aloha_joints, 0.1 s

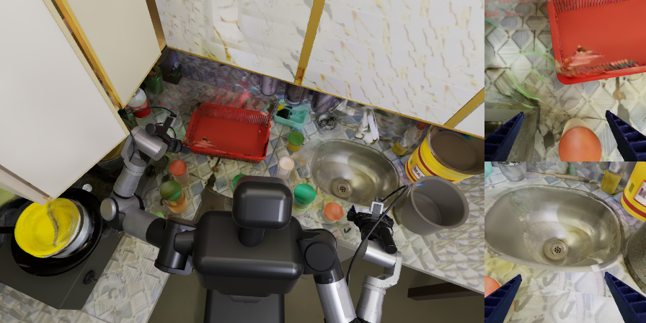R joints 52 -27 -52 -143 -72 47 -102, 224 -489 120, 81 -18 -55, -15 -98 9, 103. L joints -34 64 12 -116 68 102 74, 437 326 198, 54 -12 -83, -26 -97 -2, 103. Camera -193 20 1269, 47 1 -88, 5 -100 1
[-0.595, 1.114, 0.202, -2.019, 1.188, 1.776, 1.288, 1.00, 0.913, -0.471, -0.916, -2.493, -1.251, 0.822, -1.779, 1.00]

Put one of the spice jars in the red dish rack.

[-0.595, 1.114, 0.202, -2.019, 1.188, 1.776, 1.288, 1.00, 0.818, -0.406, -0.936, -2.469, -1.395, 0.986, -1.988, 1.00]
